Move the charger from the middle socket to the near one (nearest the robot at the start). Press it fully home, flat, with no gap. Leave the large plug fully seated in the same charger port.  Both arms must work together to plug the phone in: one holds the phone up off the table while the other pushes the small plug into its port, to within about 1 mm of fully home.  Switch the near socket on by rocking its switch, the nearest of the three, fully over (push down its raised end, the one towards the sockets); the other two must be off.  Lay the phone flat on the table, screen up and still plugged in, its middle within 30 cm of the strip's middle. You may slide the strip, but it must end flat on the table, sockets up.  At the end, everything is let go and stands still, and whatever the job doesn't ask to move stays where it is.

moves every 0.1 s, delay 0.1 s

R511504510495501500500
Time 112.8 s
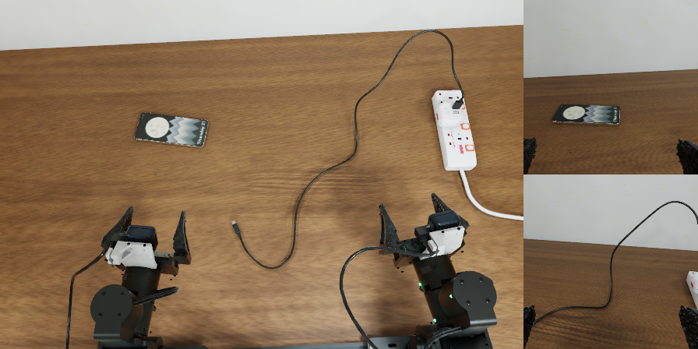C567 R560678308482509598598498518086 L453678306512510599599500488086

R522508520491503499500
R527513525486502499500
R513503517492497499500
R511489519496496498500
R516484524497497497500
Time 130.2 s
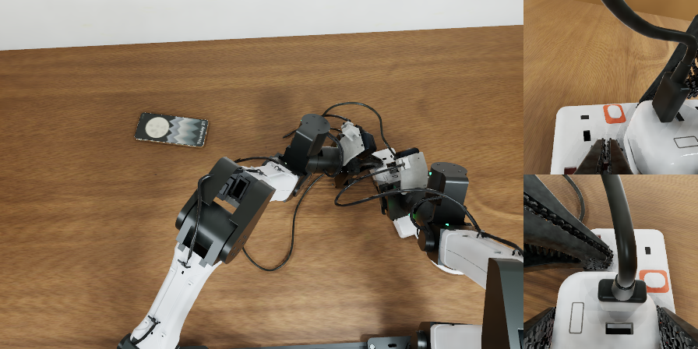C567 R563714334478567571595499530056 L561712342596528505509486401000

R499487509505499501490 L497515498497498503500
R499487509505499501490 L497515498497498503500
R498487509505499501490 L497515498498498503500
R498487509505499501490 L497515498498498503500
R498487509505499501490 L497515498498498503500
R498487509505499501490 L497515498497498503500
R498487509505499501490 L496515498497498503500
R498488508505499500490 L497515498498498503500
R499488508505499500490 L497515498498498503500
R499488508504499500490 L497515498498499503500
R499489508504499501490 L496515498497499503500
R499488508504499501490 L496515498497499503500
R499489508504499501490 L496515498497499503500
R498489507504499501490 L494527496495498505500
R498489507504499501490 L491539493492497507500
R498489507504499500490 L489547491490496509500
R498489507504499500490 L487554490489496510500
R498489508504499501490 L486557489489496511500
R499485510506499501490 L486556490489496511500
R499481511507499501490 L486556490489496510500
R498479512508498501490 L486555490489496510500
R497476514509498501490 L486556490489496511500
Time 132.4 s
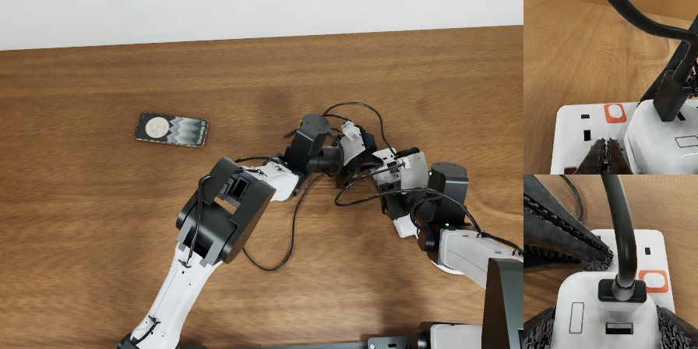C567 R564714334479567571596499530056 L562712342596528505509486401000

R496474515510498501490 L486556489489496511500
R496471516511497501490 L486555489489496510500
R497471516511498502490 L485555489489495510500
R497469518512497502490 L485556489489495511500
R496466519512497502490 L485556489489496511500
R495466519512497502490 L485556489489496511500
R495466519512497502490 L485555489489496511500
R495466519512497502490 L485556489489496511500
R496466519512497502490 L485555489489496511500
R496466519512497502490 L485556489489496511500
R495467518512497502490 L485556489489496511500
R496474516509497501490 L485555488489496510500
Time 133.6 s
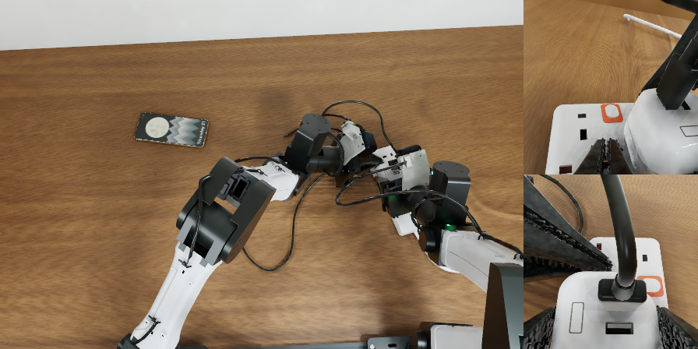C567 R563709337478561576595497530056 L562712343596528506510486402000

R498498504 L486555486489497510500
R501518494493500500490 L486555486489497510500
R502520493493501499490 L486555486489497510500
R502520494493501499490 L486555486489497510500
R502520493493501499490 L486555486489497510500
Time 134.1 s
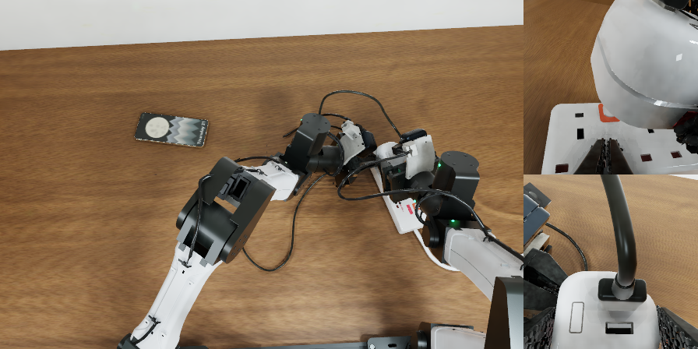C567 R562700341474552582594495533056 L562712343596528506510486402000

R503521493492502499490 L486555486489497510500
R503521493492502499490 L486555486489497510500
R503521493492502499490 L486555486489497510500
R503521493492502499490 L486555486489497510500
R503521493492502499490 L486555486489497510500
R503521493492502499490 L486555486489497510500
R504520494493502499490 L486555486489497510500
R504517495494502498490 L486555486489497510500
R503513496496502498490 L486555486489497510500
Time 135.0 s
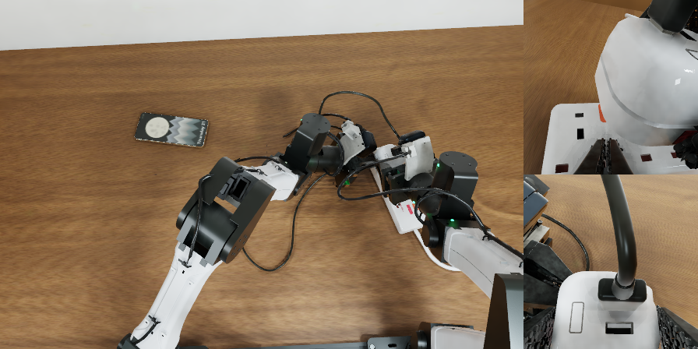C567 R562702340474554580594497533056 L562712343596528506510486402000

R503510497497502498490 L486555486489497510500
R503510497497501499490 L486555486489497510500
R503510497497501499490 L486555486489497510500
R502509497497501499490 L486555486489497510500
R502509497497501499490 L486555486489497510500
R502509497497501499490 L486555486489497510500
R502509497497501499490 L488540488490497509500
R502508497 L490525490492498507500
R502508497497501499490 L492511492494498506500
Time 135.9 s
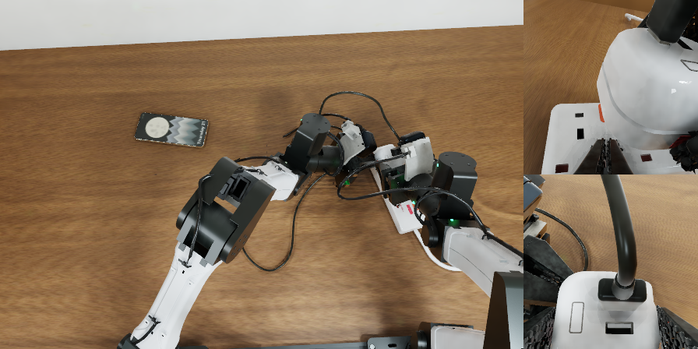C567 R562703340474555580595497533056 L562712343596528506510486402000

R502507497 L492509492494498506500
R502507498 L493495494497499503500
R502507498 L495480496499500501500
R502507498 L496468497501500499500
R502506498 L486459495503500497500
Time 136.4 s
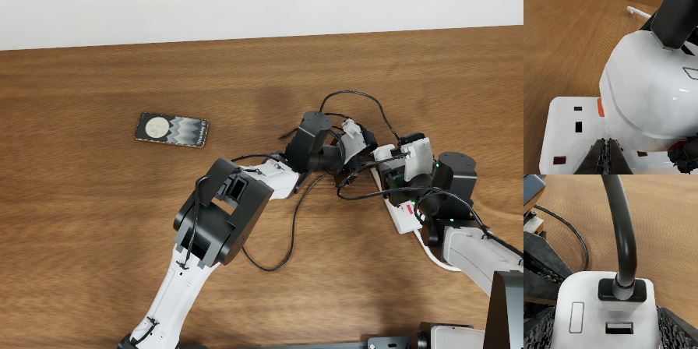C567 R562703340474556579595497533056 L561713343594533505512481403000

R502506498 L477449492505500496500
R502505498 L477450493506501496500
R502505498 L470456492506501495500
R502505498 L462467488505502496500
R501505498 L457470483505502496500
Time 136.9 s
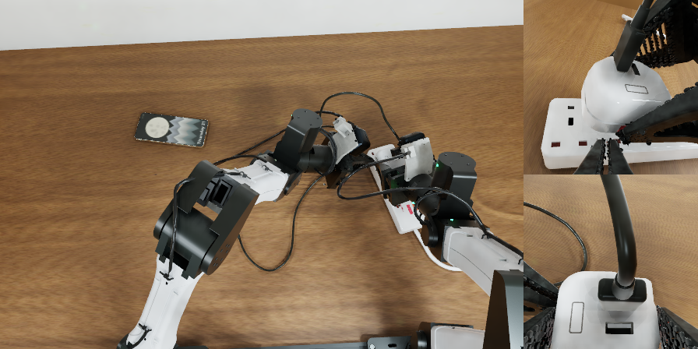C567 R562703340475556579595497532056 L554705339594533506513481403000

R501505498 L468471487506503496500
R501505498 L468470486506503496500
R501505498 L464471484506503496500
R501505498 L458472481506503497500
R501504498 L467474486506503496500
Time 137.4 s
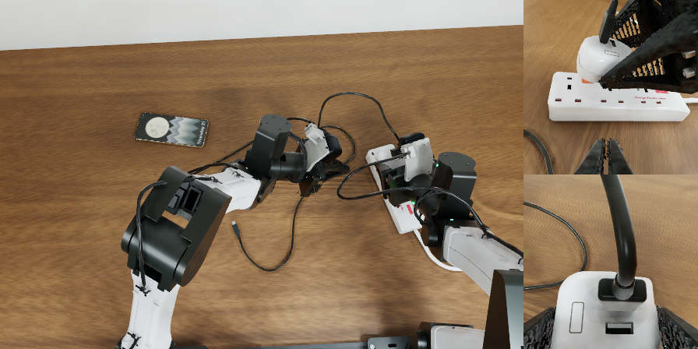C567 R562704340475556579595497532056 L540701334594533506514480403000

R501503498 L467475487506503496500
R501503498 L462478485505503497500
R500502498 L457478485505503497500
R501499485496501499490 L463477491502497499514
R502495472493502498490 L471479494498492501509
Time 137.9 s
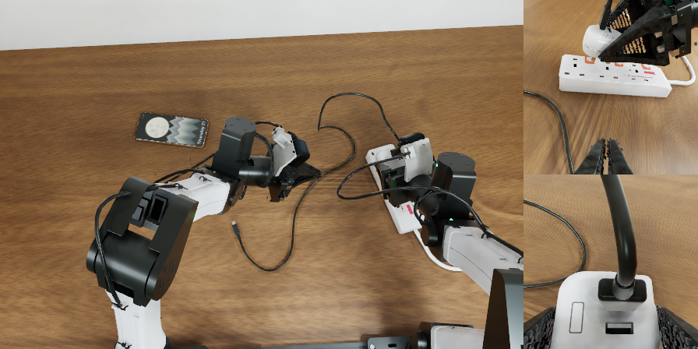C567 R563705339476558577595498532056 L525698331594533508515478404002

R504487468495503498490 L475482498493488503512
R505484471497504498490 L476486502490484504506
R506495477498503498490 L474489507488482505512
R507504482 L472491510487480505509
R507512486 L472490512488480505512
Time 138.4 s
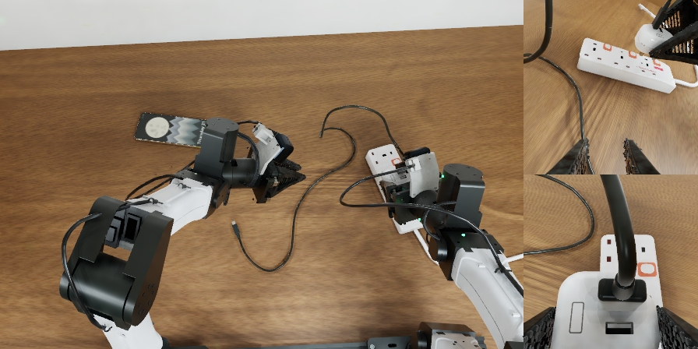C567 R564702328479566573596499529056 L517696331589541517532466412022

R508516487 L472489512488480506508
R505510492 L473488513488480506512
R501505495 L474485517490480505509
R498502496 L475480521493479505512
R498502496 L474478522493479505509
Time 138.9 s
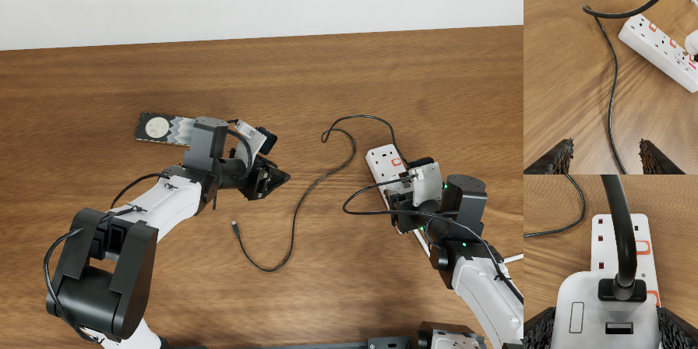C567 R566706325482567572596498526056 L507700334578557524556452433042

R498502496 L474477522493479505512
R498502497 L474478522493480505509
R498502497 L474478521493480505512
R498502496 L474479521493480505509
R498502496 L473480521492479506512
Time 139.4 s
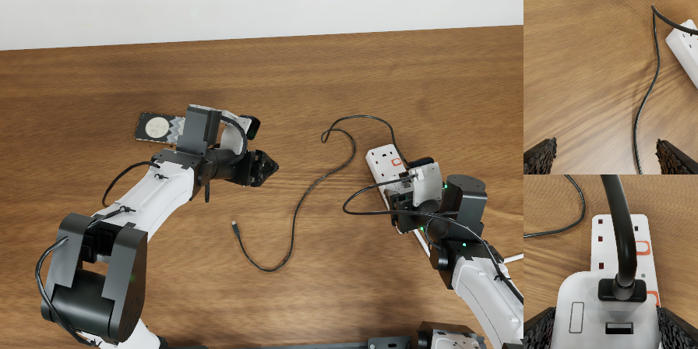C567 R566706325482566572596498526056 L499700339564571529575448459062

R498502496 L473482521492479506508
R498502496 L473486521491479506512
R498502496 L472491520490479506509
R498502496 L472495519490478507510
R498502496 L472495519491478507506
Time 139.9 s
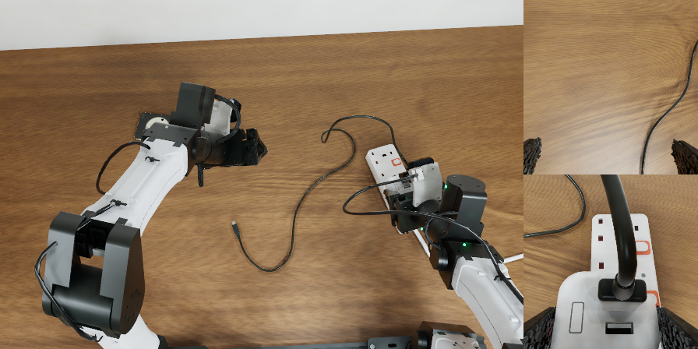C567 R566706325482566572596498526056 L490697344549582529587452488081

R498502497 L472494519495476506500
R498500498 L471494519498474506500
R499498499 L470495517499473506500
L470495517499472506500
L469495517499472507500
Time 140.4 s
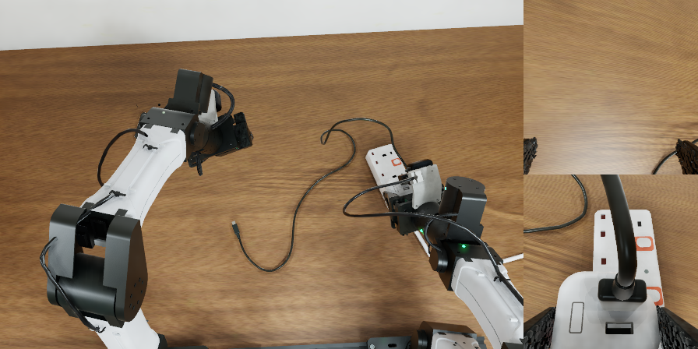C567 R566707325481567572596498527056 L481698350533588533590460517085

R499498499 L468495517499471507500
R499498500 L468494517499471507500
L467494516499471507500
L467494516500471507500
L467494516501471508500
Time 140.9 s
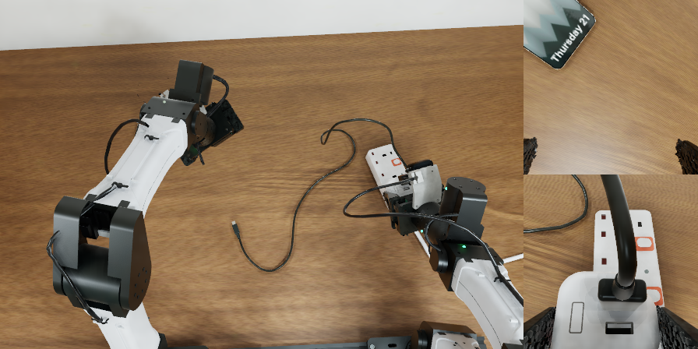C567 R566707324481567572596498528056 L473698354514592536582469547085

L467494516501471508500
L467494516501471508500
L466493516501471508500
L466493515501471508500
L466493515501471508500
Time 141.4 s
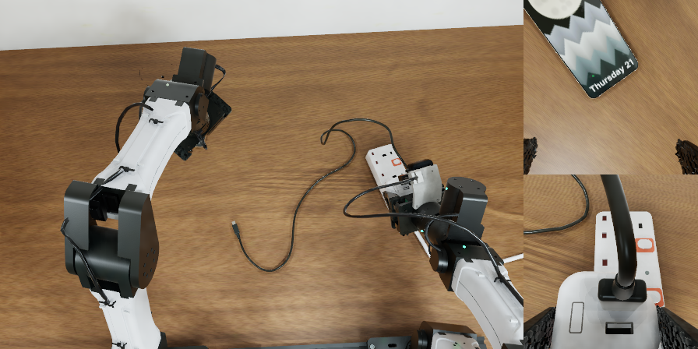C567 R566706324480566572596498528056 L463699359493594532565480573085

L466493515502471508500
L467494515502471508500
L468494514502471508500
L471495514502471508500
L473496513503471509500
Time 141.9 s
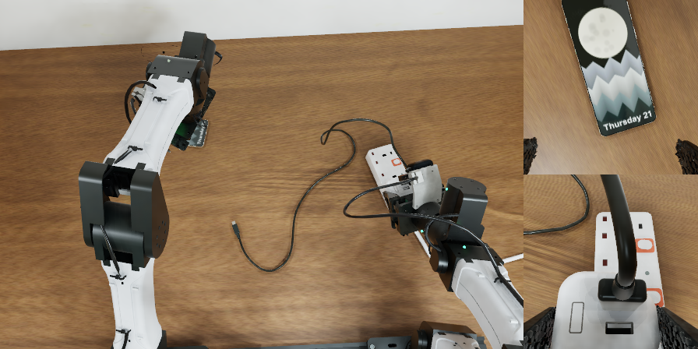C567 R566706324480566572596498528056 L454699363475594522540489591085

L473502515504476508500
L473507516504481506500
L476505512503487504500
L481506509503492503500
L487505507503495503500
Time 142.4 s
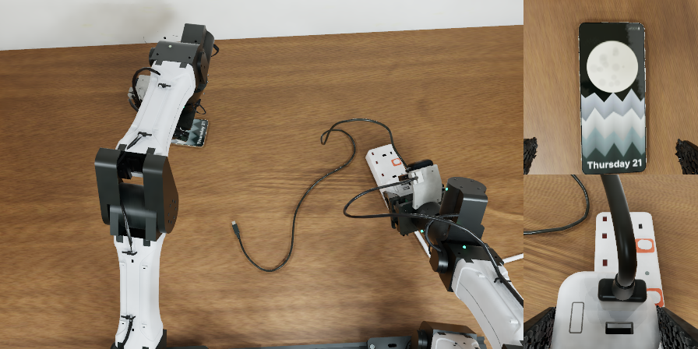C567 R566706324480566572596498528056 L448703367464592514518491598085

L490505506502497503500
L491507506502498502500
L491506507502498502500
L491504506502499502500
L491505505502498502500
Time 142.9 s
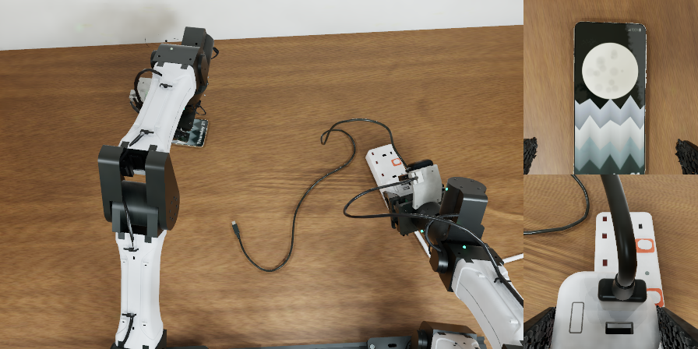C567 R566706324480566572596498528056 L447707369463592514516491598085

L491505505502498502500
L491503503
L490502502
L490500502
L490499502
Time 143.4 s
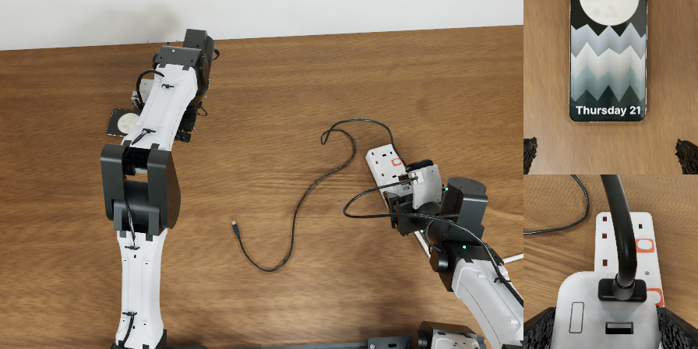C567 R566706324480566572596498528056 L447709370463592514516491598085

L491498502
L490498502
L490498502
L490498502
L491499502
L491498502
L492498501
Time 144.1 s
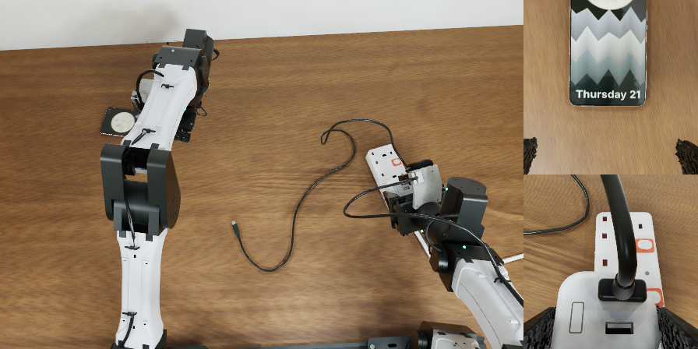C567 R566706324480566572596498528056 L447709370463592515516491598085

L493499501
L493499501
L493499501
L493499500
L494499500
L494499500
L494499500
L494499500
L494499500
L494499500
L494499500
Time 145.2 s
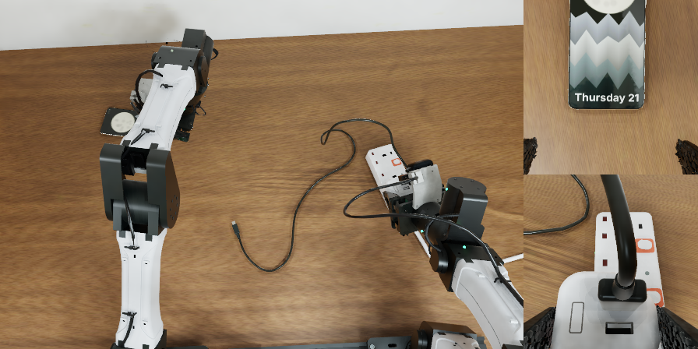C567 R566706324480566572596498528056 L446709370463591515515490598085

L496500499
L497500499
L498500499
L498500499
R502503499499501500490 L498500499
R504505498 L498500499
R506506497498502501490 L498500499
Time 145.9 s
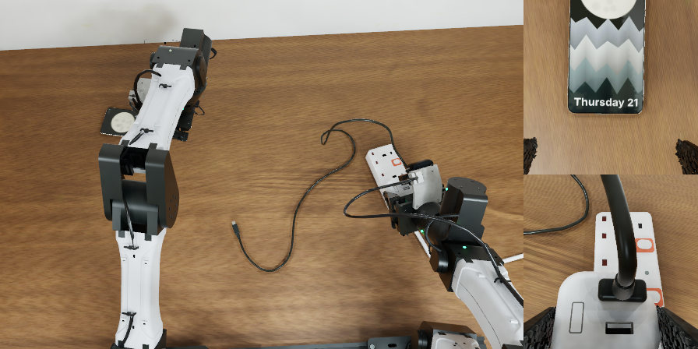C567 R566706324480566573596498528056 L445709370462591515515490598085

R504506497 L498500499
R501504498 L498500499
R499504498 L498500499
R498503499 L498500499
R499504499
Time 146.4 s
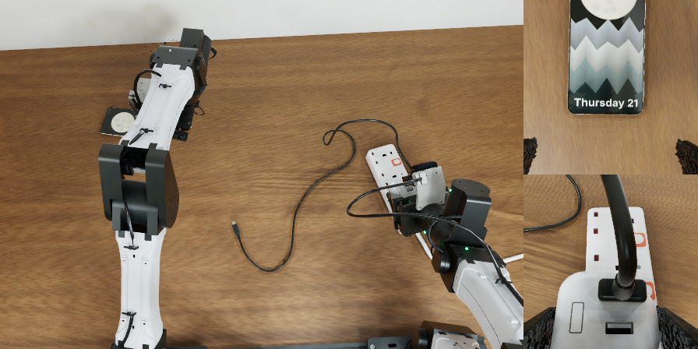C567 R568707324482566573597499526056 L445709370462591515515490598085

R499504499
R498504498
R498504498
R499503499
R499503499
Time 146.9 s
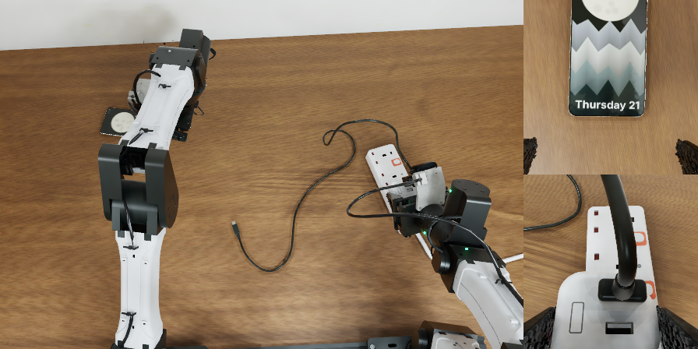C567 R568707324482566573597499526056 L445709370462591515514490598085

R499503499
R499503499
R499503499
R499503499
R499503499
R499503499
R499502500
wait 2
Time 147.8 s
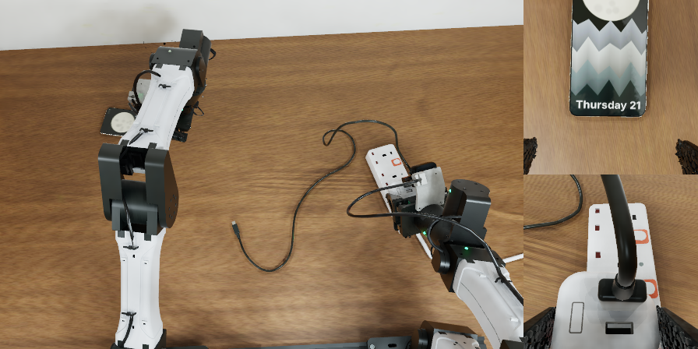C567 R568708324481567572597499526056 L445709370462591515514490598085

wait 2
R500502500499500500490
R500504501498500500490
R500506501497500500490
R500505502497500500490
R501506503496500500490
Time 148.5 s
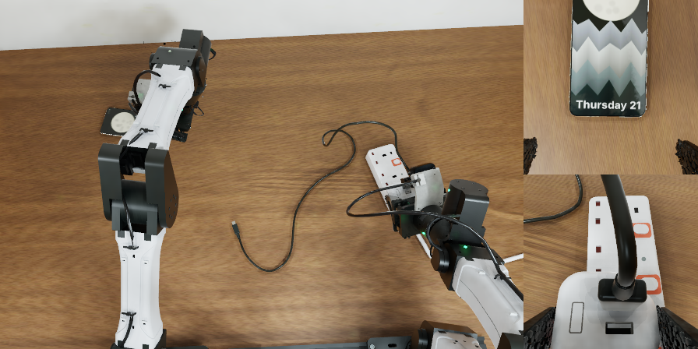C567 R567709323481568570596500526056 L445709370462591515514490598085

R501509503495501500490
R500506502496501500490
R501501503
R502500503
R502500503
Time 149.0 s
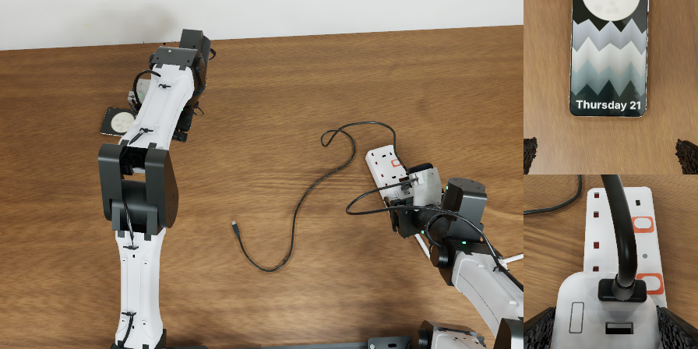C567 R567712323480571568596501527056 L445709370462591515514490598085

R502500503
R502500503
R502500503
R502499502
R502499502
R502508496501501499490 L486504503499500502500
R501517490503500498490 L472509506498500504500
R500519487 L472510506498500504500
R500521483496500499490 L467515507496501506500
R501523480492501499490 L466521509495502507500
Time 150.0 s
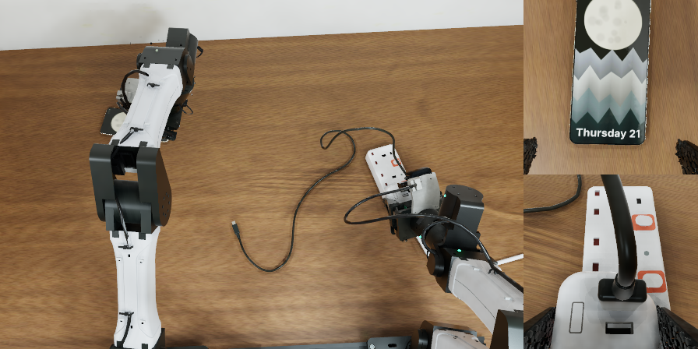C567 R567713323480567572596499527056 L437709371459590514512490599085

R501523480491501499490 L475521509495503506500
R501529475488501499490 L472524508494503505500
R501534470486502499490 L468524510495503506500
R502539466484503499490 L471526509494503505500
R503544461482503499490 L476530505493503503500
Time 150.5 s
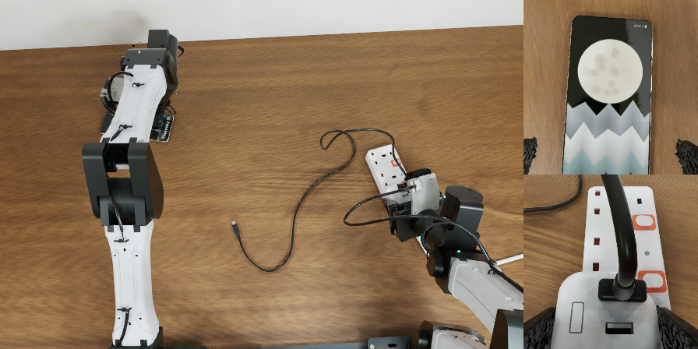C567 R567713323480566572596498528056 L425714374454588511513494599085

R502542462482503499490 L488528503494503502500
R502539463483503499490 L496526502495503501500
R502531473488502499490 L500519504497502501500
R501524481492501499490 L500515503498502501500
R500523483492501500490 L500513503
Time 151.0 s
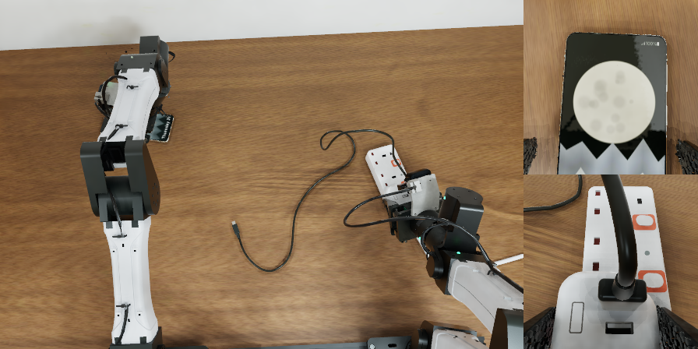C567 R567714323480566573596498528056 L420719374452587508513498599085

R500519486493501500490 L500512502497502500500
R500513489495501500490 L501513500496502500500
R500511490496501500490 L501512501497502500500
R500509492497500500490 L501513501497502500500
R500507494 L501514500497502500500
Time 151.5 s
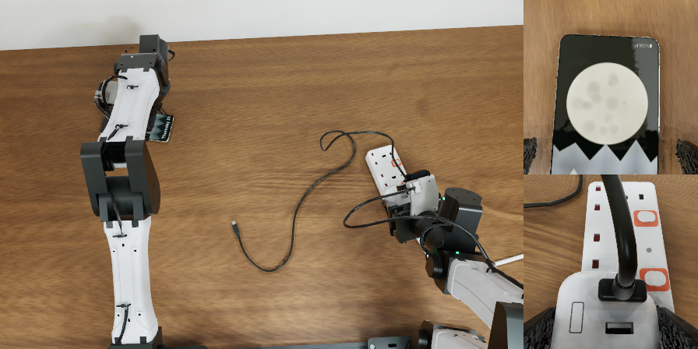C567 R567715323480566572596498528056 L420719375452587509514497599085

R500505496499500500490 L501514500497502500500
R500502498 L502514499496502500500
R499500499501500500490 L501514499496502500500
L501514499496502500500
L501514499496502500500
L502514499497502500500
L502514500497501500500
L501514499496501500500
L501514499496501500500
L501513500497501500500
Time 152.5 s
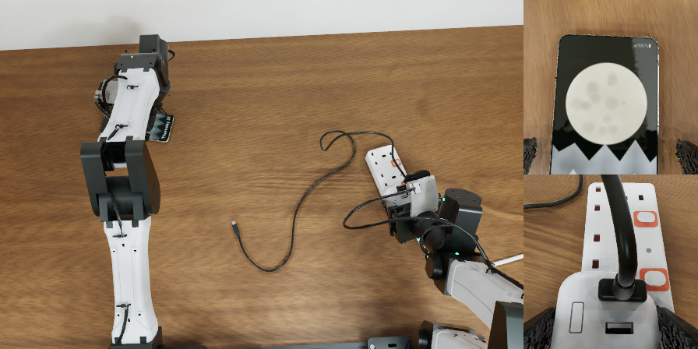C567 R567715323480566573596498528056 L420719375452587509514497599085

L501513500497501500500
L501514500497501500500
L501514500497501500500
L502513500497501500500
L502513500497501500500
L501513500497501500500
L501514500497501500500
L501513500497501500500
L501513500497501500500
L501513500497501500500
L501513500497501500500
L501514500497501500500
L501512500
L501507500
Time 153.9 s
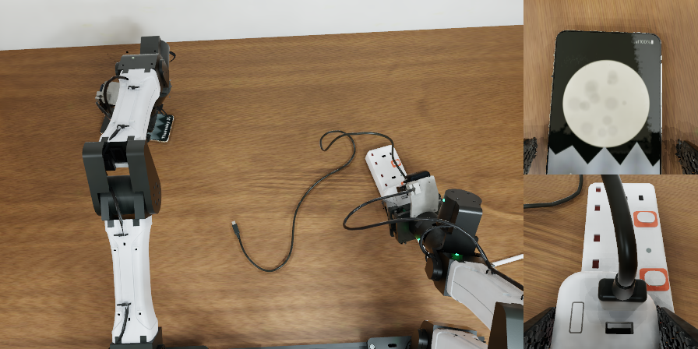C567 R567715323480565573596498528056 L420721375452587508514498599085

L501502501
L500502501
L500502501
L500502501
L501502501
R501499500499500500522 L501502501500501500460
R501497500499500500522 L500502501500501500460
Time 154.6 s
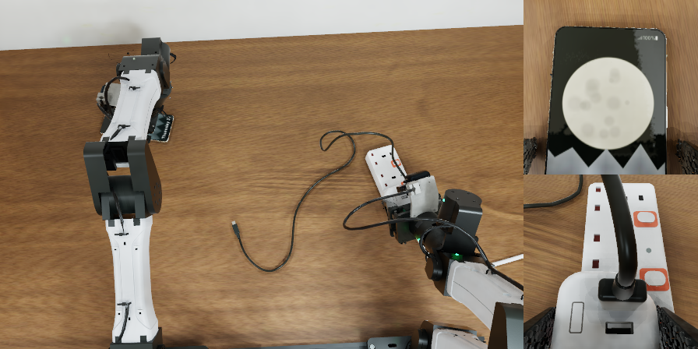C567 R567715323480566573596498528057 L420722375452587508514499599078

R500497501500500500519 L500502499499501500460
R501497504 L501502499499501500460
R504485495 L501502499499501500460
R506473486 L500502499
R509462483503499500500 L500502499
